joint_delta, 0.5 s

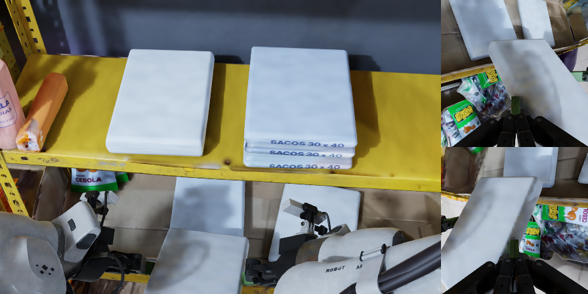R joints 102 -34 -73 -167 29 194 -7, 380 -37 174, 31 59 -74, 11 -80 -59, 0. L joints -75 -38 69 -167 -32 174 44, 401 145 170, 28 -64 -72, -32 -77 55, 0. Camera -125 -9 1078, 67 2 -74, 2 -100 -1

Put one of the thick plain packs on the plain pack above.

R198519892521523297656501 L843429179486614258297501
